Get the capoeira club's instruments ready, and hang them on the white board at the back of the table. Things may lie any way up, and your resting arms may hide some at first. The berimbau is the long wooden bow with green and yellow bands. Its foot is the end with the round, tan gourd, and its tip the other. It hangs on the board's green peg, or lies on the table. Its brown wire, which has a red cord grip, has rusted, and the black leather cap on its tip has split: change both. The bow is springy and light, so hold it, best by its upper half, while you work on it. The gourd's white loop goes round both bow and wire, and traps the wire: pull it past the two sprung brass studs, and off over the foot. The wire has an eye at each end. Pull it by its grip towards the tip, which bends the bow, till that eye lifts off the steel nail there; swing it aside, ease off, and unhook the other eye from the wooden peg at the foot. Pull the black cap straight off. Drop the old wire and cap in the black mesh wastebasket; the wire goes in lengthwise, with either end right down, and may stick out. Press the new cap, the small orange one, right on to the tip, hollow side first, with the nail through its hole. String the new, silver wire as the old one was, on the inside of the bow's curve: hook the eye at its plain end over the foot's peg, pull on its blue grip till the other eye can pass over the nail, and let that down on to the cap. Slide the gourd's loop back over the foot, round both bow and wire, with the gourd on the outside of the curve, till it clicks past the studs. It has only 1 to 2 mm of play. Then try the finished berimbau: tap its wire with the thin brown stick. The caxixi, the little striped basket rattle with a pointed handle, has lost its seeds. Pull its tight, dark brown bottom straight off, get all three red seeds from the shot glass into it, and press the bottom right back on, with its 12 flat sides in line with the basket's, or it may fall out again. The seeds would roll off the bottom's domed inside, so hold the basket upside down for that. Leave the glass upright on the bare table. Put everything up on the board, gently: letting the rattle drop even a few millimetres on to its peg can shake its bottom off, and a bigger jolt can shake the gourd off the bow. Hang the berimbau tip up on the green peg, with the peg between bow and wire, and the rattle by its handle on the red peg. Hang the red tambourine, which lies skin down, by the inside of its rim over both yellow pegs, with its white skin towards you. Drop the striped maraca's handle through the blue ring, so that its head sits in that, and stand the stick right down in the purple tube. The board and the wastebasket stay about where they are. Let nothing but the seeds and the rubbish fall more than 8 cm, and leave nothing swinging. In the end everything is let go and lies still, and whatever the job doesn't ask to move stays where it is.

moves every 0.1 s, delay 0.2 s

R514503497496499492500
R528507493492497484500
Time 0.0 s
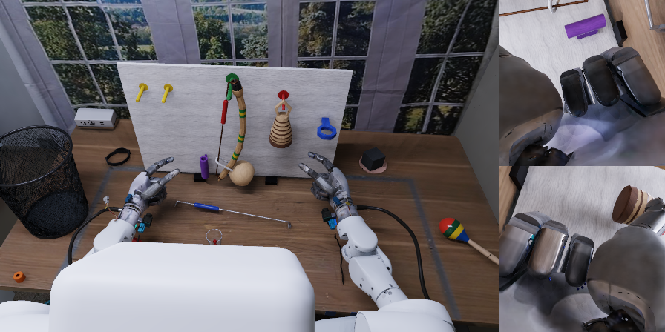C546 R539696444412484545465457417095e581677301 L446702444593492537471546584094e402679307

R544506490489496477500
R548507488487496473500
R551507488487495472488
R549507488487495472488
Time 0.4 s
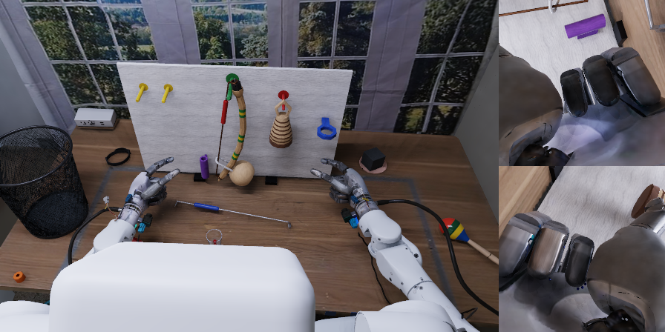C546 R554701440411519540455455422095e595666299 L446702444593492537471546584094e402679307

R550508488487495471500
R549508488486495471500
R550508489486495471500
R549508489486494472500
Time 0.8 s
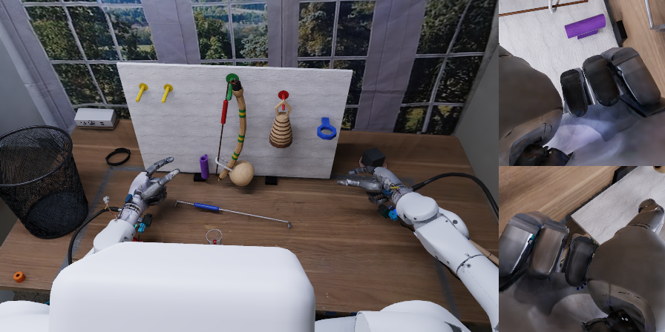C546 R576706434425561526443460428083e609649300 L446702444593492537471546584094e402679307

R548509489486495472500
R549510489486495472500
R547510489486495472500e498493517
R549510490486495472500e496498518
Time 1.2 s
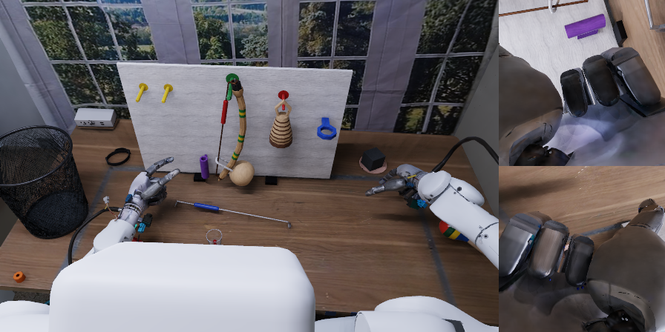C546 R596711428456590504434471431083e613637306 L446702444593492537471546584094e402679307

R547511490486496473500
R549512488486496473500
R548513488485496473500
R549514487485496472500
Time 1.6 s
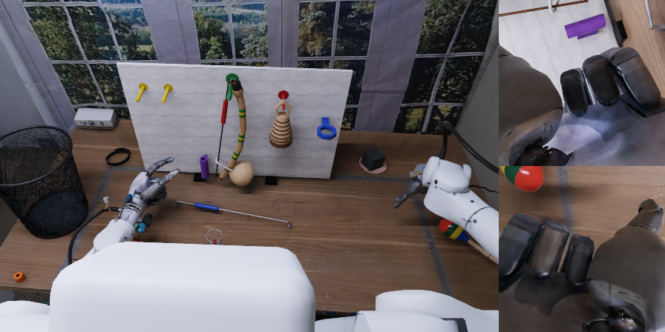C546 R617715423496598482430485431083e611636314 L446702444593492537471546584094e402679307

R544513489486495474500
R541513488487496477500
R532510491491498483500
R524508493493499487500
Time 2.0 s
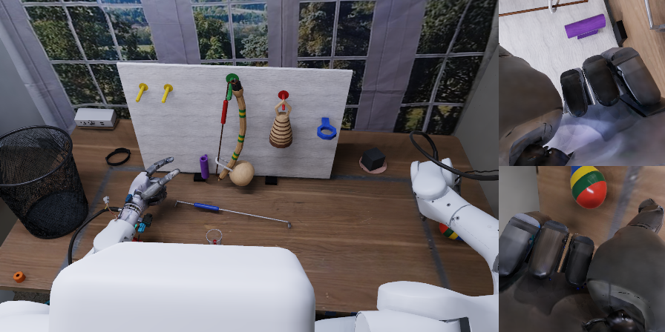C546 R636720418534587464431497428083e608638320 L446702444593492537471546584094e402679307

R513504496496499493500
R504501498
hold
hold
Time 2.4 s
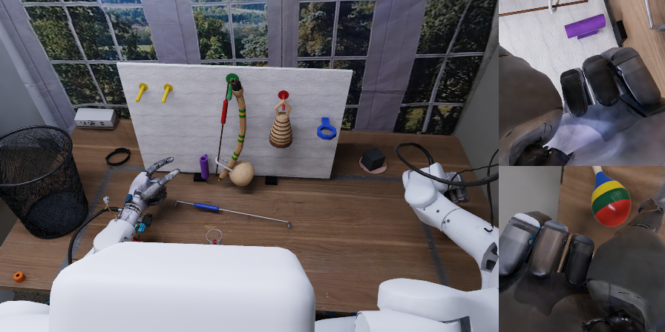C546 R642722416543580459432500427083e606640323 L446702444593492537471546584094e402679307

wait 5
R504509498
R509517496500501500500
R511522492
R511522490
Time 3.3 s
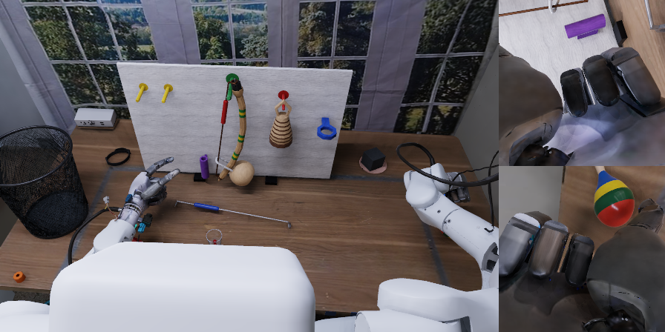C546 R644724416543581460431501427083e605640323 L446702444593492537471546584094e402679307

R508516491
R505511494
R502505498500501500460
R501502499500501500460
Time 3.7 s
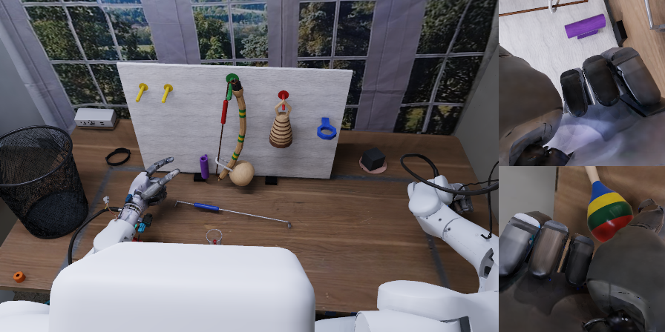C546 R647730413543580459431500428083e605643322 L446702444593492537471546584094e402679307

R500501500500501500460
R500501500500500500460
R500501499500500500460
R500501499500500500460
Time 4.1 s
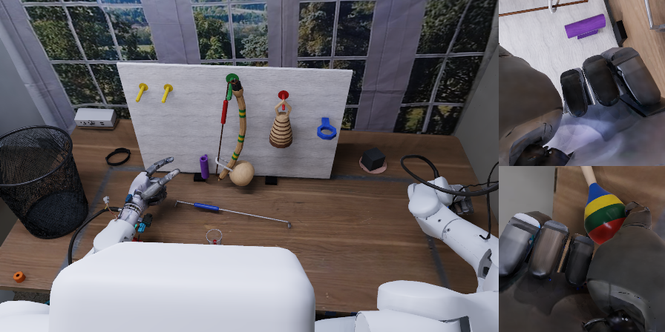C546 R647731413543580459430500428053e604643322 L446702444593492537471546584094e402679307

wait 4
R500488500
R500476500
R494458505502499503490
R486446511505498505490
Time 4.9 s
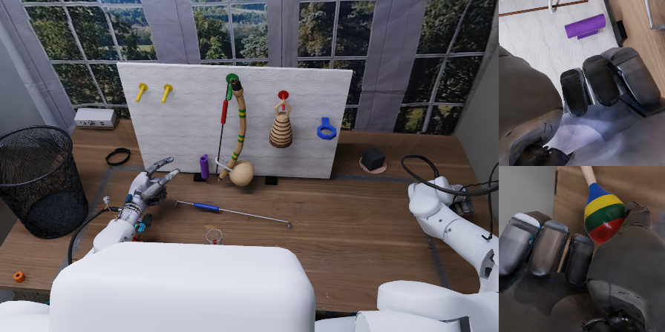C546 R647728411543580457430499428053e606640321 L446702444593492537471546584094e402679307

R478439515507497508490
R471439516507497510490
R469437518508497511490
R468437518509496511490
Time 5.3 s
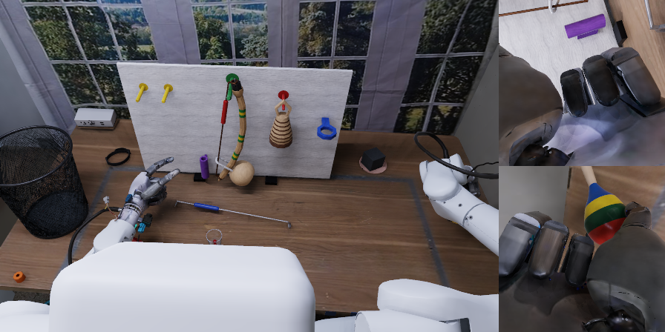C546 R641710414536585463432497427053e611631316 L446702444593492537471546584094e402679307

R468438518509496511490
R466440518509496512490
R464441519509495513490e503489495
R464440519510496513490e501492497
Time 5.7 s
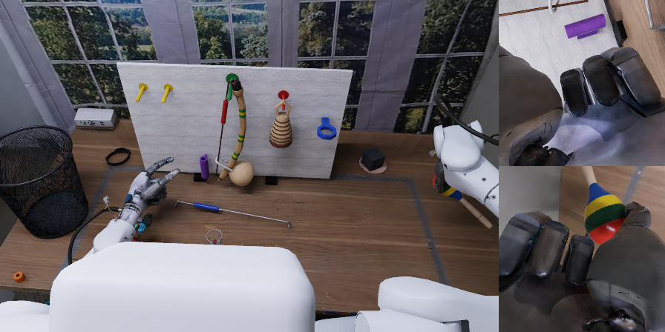C546 R626685421520595475437493423053e615621312 L446702444593492537471546584094e402679307

R463443518510496514490
R462445518510496514490
R462445519511496514490
R460446520511495515490
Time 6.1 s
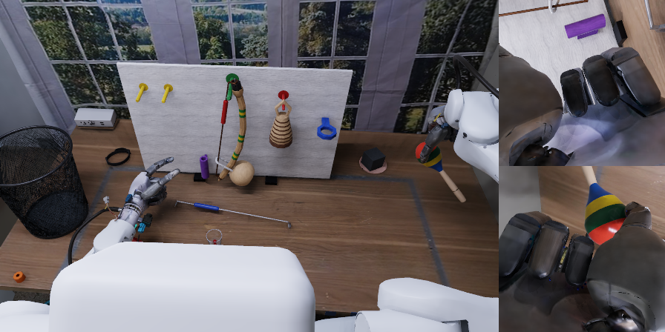C546 R611664427502599487443490418053e615618312 L446702444593492537471546584094e402679307

R457450520511495516490e495512511
R456452521512495517490e493518515
R454457521512495519490
R453459521512496519490
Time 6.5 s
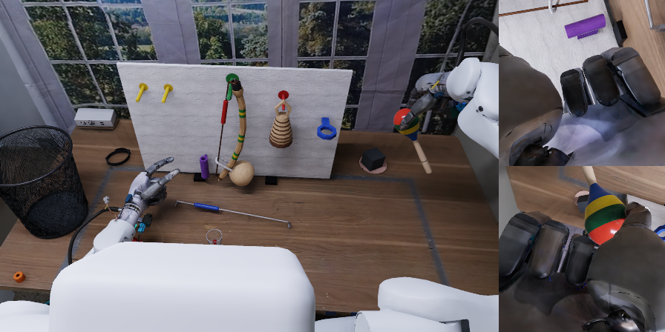C546 R595647435482598500451491413053e614619315 L446702444593492537471546584094e402679307

R450465522512495519490
R448469522513494520490
R450482521512495520490
R455492519511495518490e482536512
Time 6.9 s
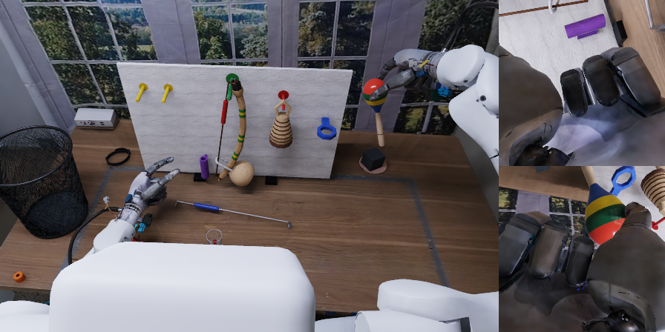C546 R574632444456589514460494409053e611627321 L446702444593492537471546584094e402679307

R465500514507496514490
R476502510505498510490
R490499506503499505490
R497497502
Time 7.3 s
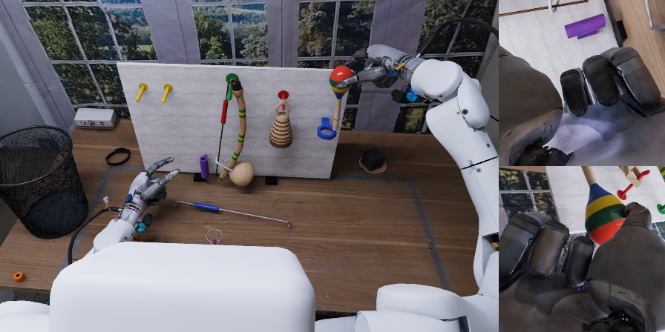C546 R556630452435573522467499406053e605639325 L446702444593492537471546584094e402679307

R502497501
R501496500
R501496500
R500497500
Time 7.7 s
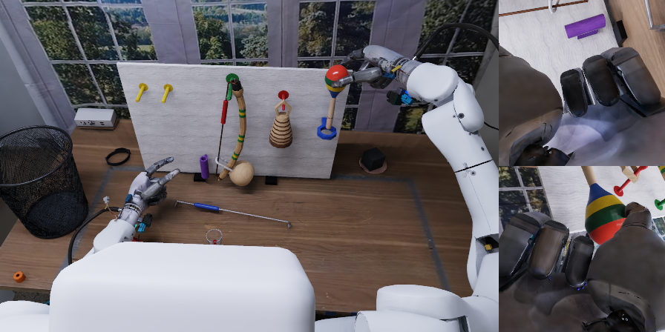C546 R555630452434572522467499405053e603641325 L446702444593492537471546584094e402679307

R500497500
R500497500
R500497500
R500497500
R500498500
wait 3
R500506502501500500490
R501512503502501501490
R501523502
R501531500
R500538500
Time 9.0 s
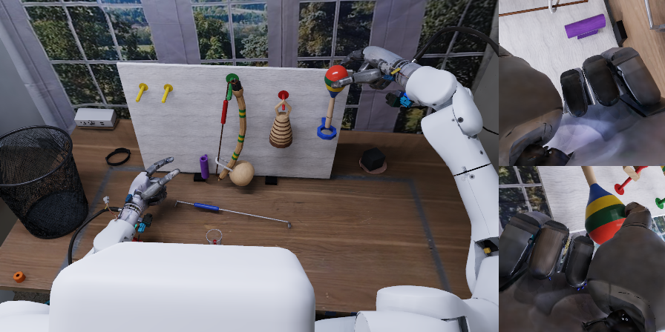C546 R555634453433570524467501406053e603644324 L446702444593492537471546584094e402679307

R501544500
R502547500
R502547500
R501541500
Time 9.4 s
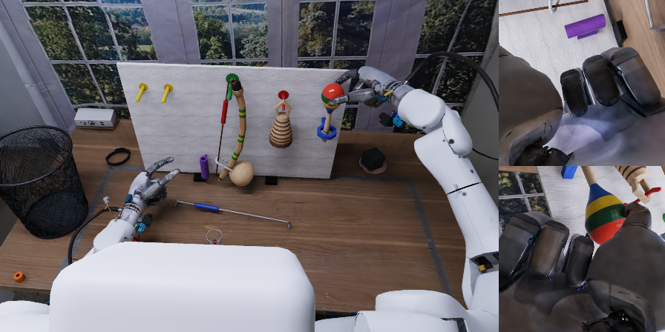C546 R555648453433570524467501406053e602649320 L446702444593492537471546584094e402679307

R500535499
R500524499
R500517500
R500509500
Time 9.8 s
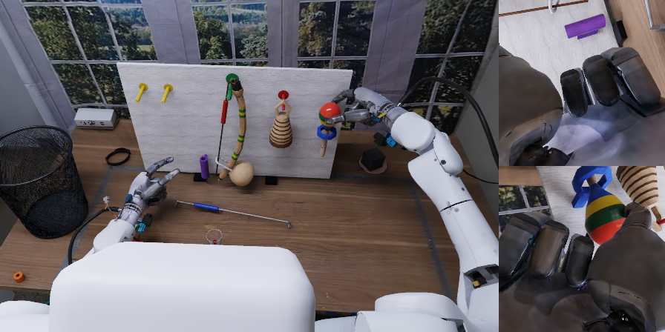C546 R555661453433570524467501406053e601653317 L446702444593492537471546584094e402679307

R500505500
R500503500500500499533
R500502500500500499533
R500502500499500500526
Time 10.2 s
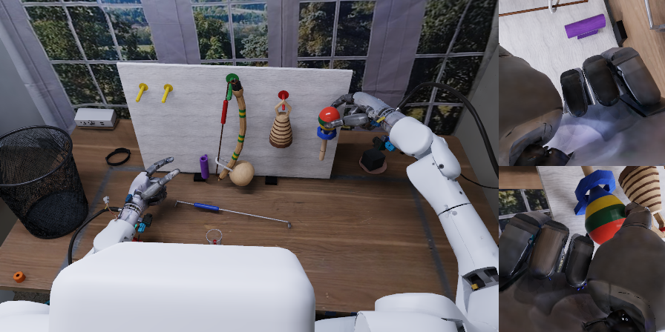C546 R555662453433570524467501406054e600654317 L446702444593492537471546584094e402679307

R500503500499500500505
R500503500
R500503500
R500503500
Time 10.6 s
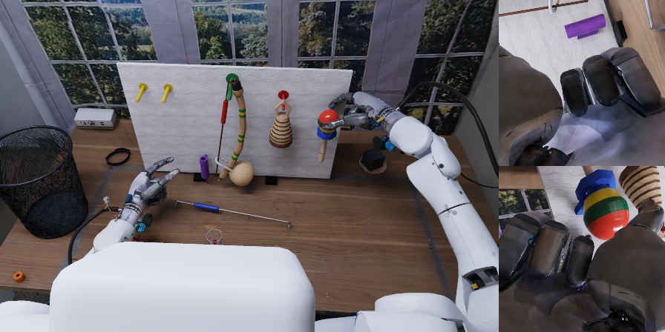C546 R555663453433571524467500406081e600654317 L446702444593492537471546584094e402679307

R500503500
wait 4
R509491497 L500485499
R517482494 L500470498
R514472483502496498500 L499453496
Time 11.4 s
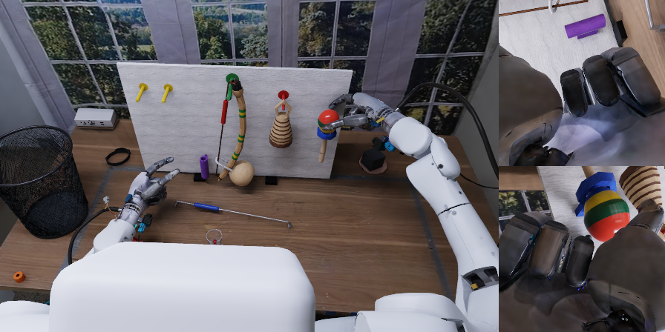C546 R555663452433571523467499406081e601653316 L446701444593492537471547583094e400679306

R504469471502491496500 L499446494
R481480460502487494500 L500447493
R464490455502484492500 L501451494
R449505454501483493460 L501464495
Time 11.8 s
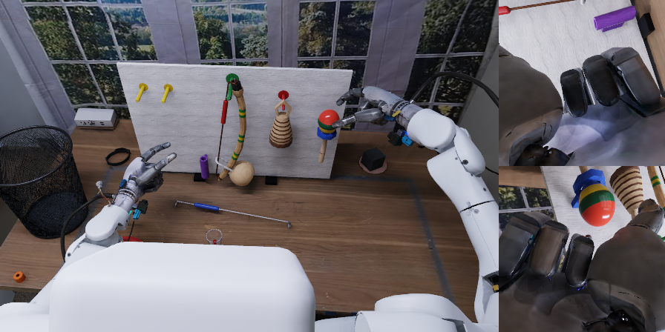C546 R557652442435574518477503403081e606649312 L446681442593492537471547583094e393675302

R448512459501485493460 L500473497
R445518461501485493478 L500487498
R443522462501486494493 L500496499
R442526464501487495500
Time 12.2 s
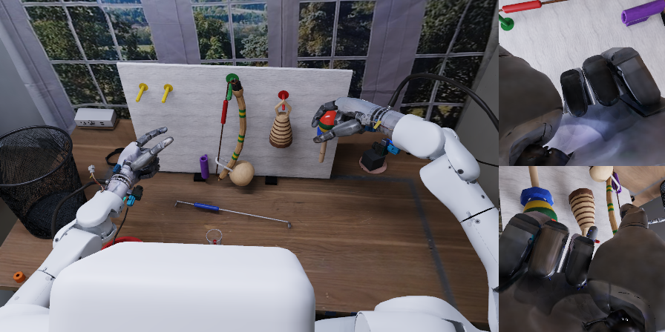C546 R536656426441580505499505400037e607648308 L446669441593492536471546584094e388672301

R442527465501487495500
R442529467500488495500
R443528469501488495500
R442529470501489496500
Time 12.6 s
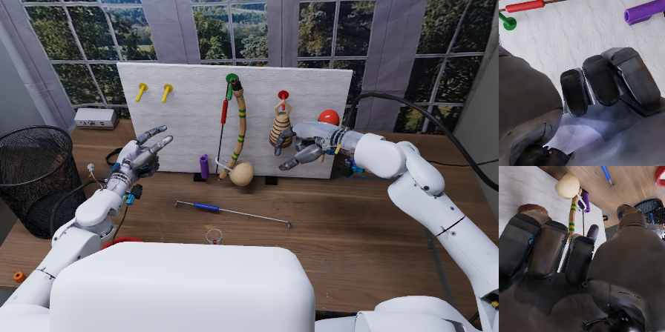C546 R513667413447585496517506402033e605652309 L446669441593492536471546584094e388672301

R441530471500489496500
R441532471500489496500
R442533472501490496500
R443534473500490496500
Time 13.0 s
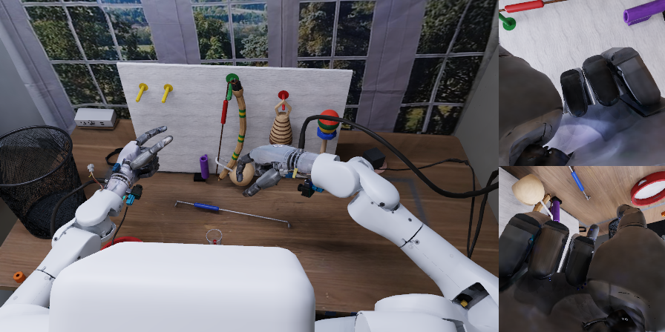C546 R490679403454588490531506405033e597658315 L446669441593492537471546584094e388672301

R443535473499490497500
R444537476500491497500
R444538476500491496500
R444539476500492496500
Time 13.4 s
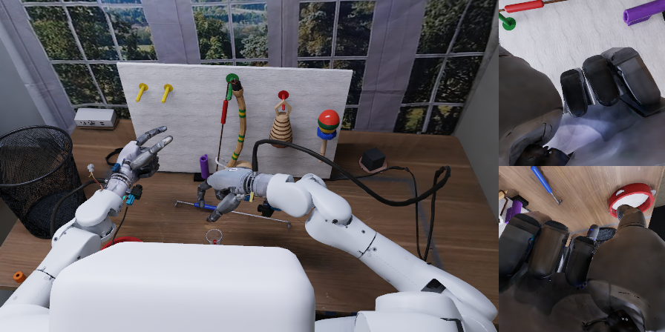C546 R468693394460591486543505410033e585666322 L446669441593492537471546584094e388672301

R445539478500492496500
R447541479500492497500
R448541481500493497500
R453539483500494496500
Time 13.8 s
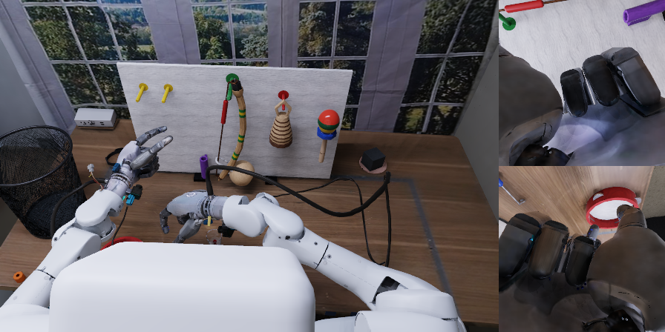C546 R445708386466592482553503415033e569671327 L446670441593492537471546584094e388672301

R457535484500494497500
R468527489500496498500
R478521492500497498500
R489511497
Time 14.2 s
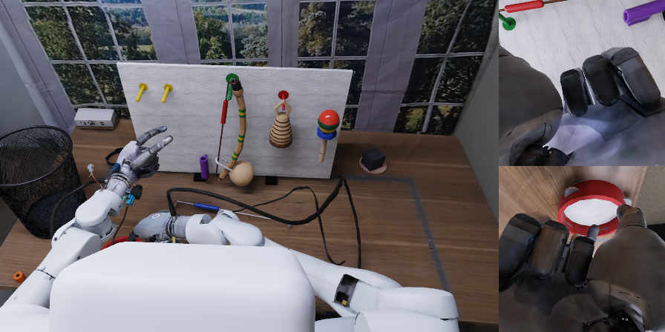C546 R427721380471593480559501420033e555673330 L446670441593492537471546584094e388672301

R497503500
hold
hold
hold
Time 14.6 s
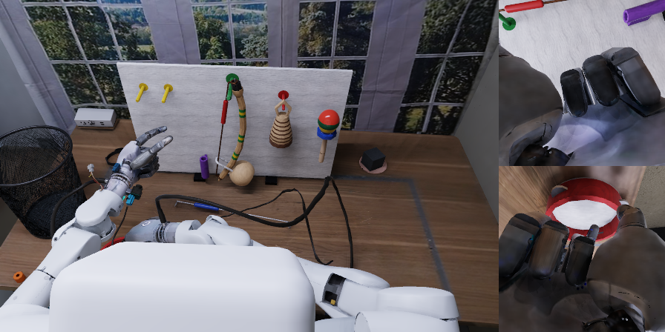C546 R424724379472594479561500420033e551673331 L446670441593492537471546584094e388672301

R498508497
R496516494
R494523490
R493524489
R496518493
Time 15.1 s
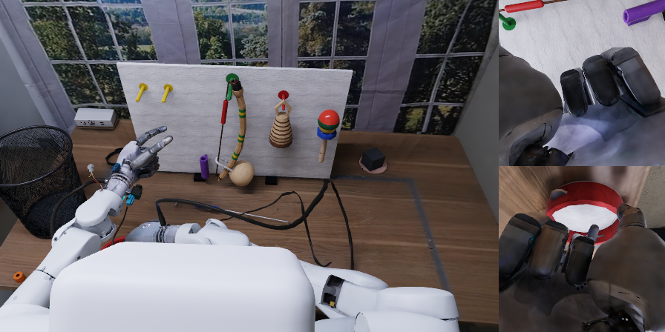C546 R423729379472594480560501420033e550674330 L446670441593492537471546584094e388672301

R498512496
R498505498500500500468
R499502497500500500468
R499500498
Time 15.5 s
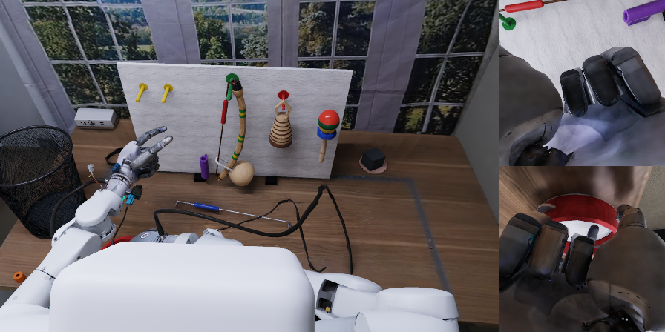C546 R422734377472594480560501420005e548675329 L446670441593492537471546584094e388672301

R499501498
R500501498
R499500498
R499500498
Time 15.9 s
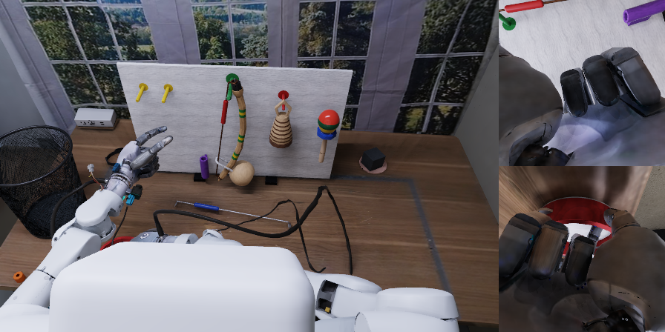C546 R422734377472594480560501420005e548675329 L446670441593492537471546584094e388672301

R500501498
R500501498
R499501498
R499500498
R499500498
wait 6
R500500499500500500531
R500500499500500500531
R500500500500500500518
hold
hold
hold
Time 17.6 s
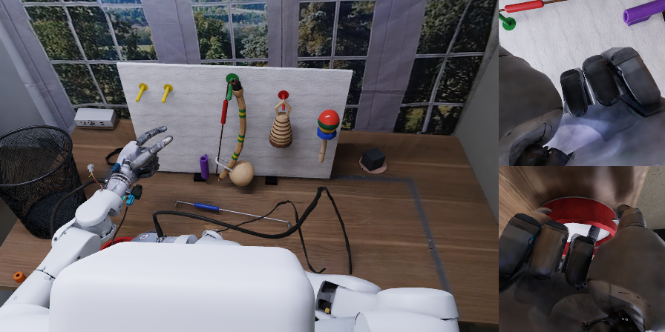C546 R422734376472594480560501420030e548675329 L446670441593492537471546584094e388672301

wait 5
R503493502
R505486503
R505479506
R505477507
R505479506
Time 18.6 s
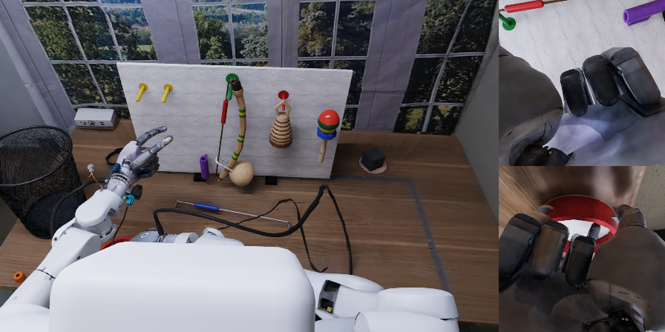C546 R423730377473594479561500420030e550674329 L446670441593492537471546584094e388672301

R504483505
R502490503
R501496502
hold
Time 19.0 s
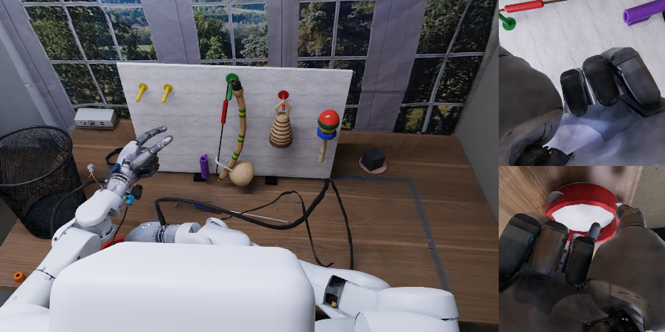C546 R424724378472594480561501420030e552674330 L446670441593492537471546584094e388672301

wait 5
R496508498
R492517495
R490523492
R491526490
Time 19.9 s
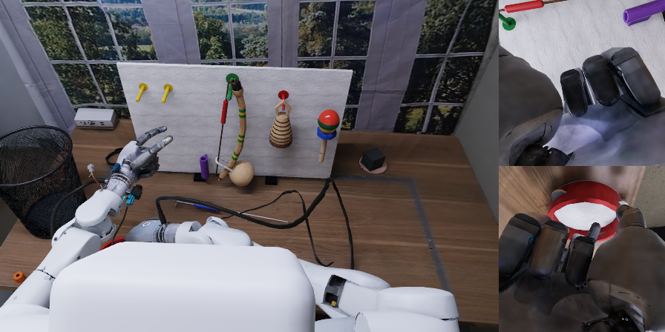C546 R423726379472594480560501420030e551674330 L446670441593492537471546584094e388672301

R495520493
R498514495
R498507497500499500468
R499503497500499500468
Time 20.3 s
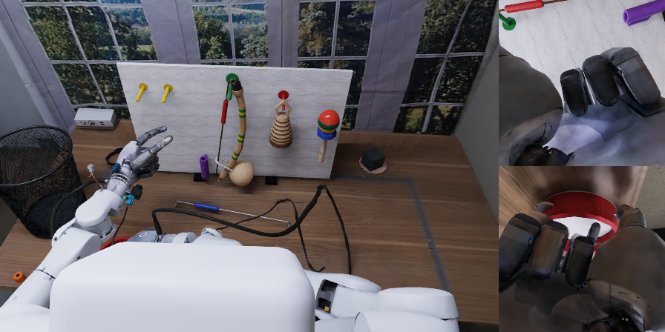C546 R421733377472594480560501420030e548675329 L446670441593492537471546584094e388672301

R499501498
R499501498
R499501498
R499501498
R499501498
R500501498
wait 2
R500494499
R500487499
R499479500
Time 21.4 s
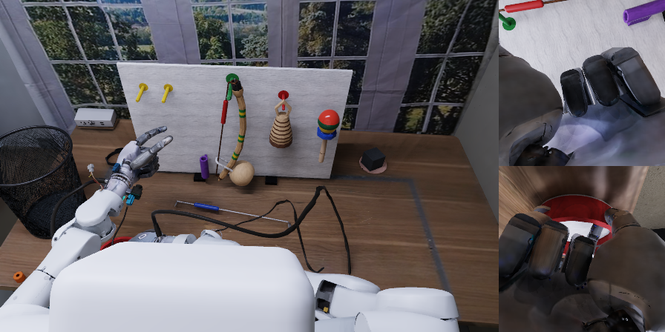C546 R421733376472594479561500421005e547675329 L446670441593492537471546584094e388672301

R499475502
R499479504
R499484503
R500491503
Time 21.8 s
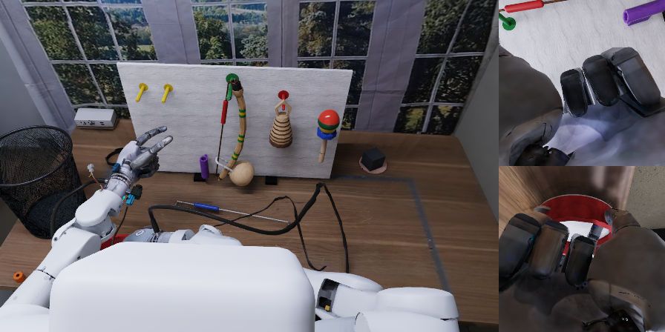C546 R420726375473594479561500421005e548674329 L446670441593492537471546584094e388672301

R500495503
R500497503
R500498502
R500498502
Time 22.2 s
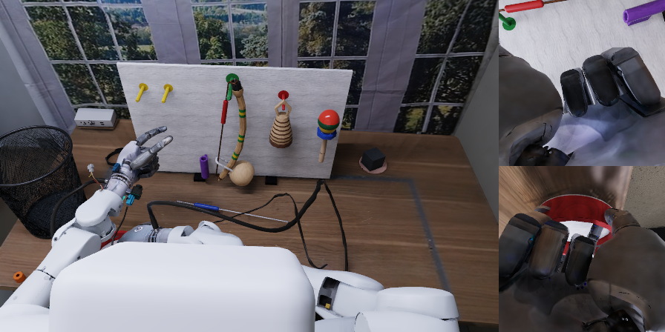C546 R421724376472594479561501421005e549674330 L446670441593492537471546584094e388672301

R500498502
hold
hold
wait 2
R512489504497502501498
